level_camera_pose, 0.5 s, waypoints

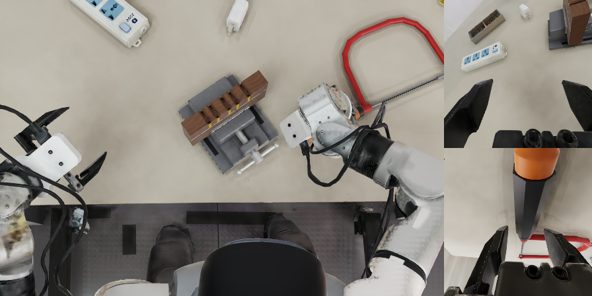R 216 908 256, 45 88 17, -40 2 92, 44. L -205 797 193, 47 55 69, 60 37 -71, 82. Camera 934, 0 98 21, 100 0 0
R554727314545588517460502592044 L449699298547555569560537429082

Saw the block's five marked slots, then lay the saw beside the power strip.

R555731314545588517459503591000
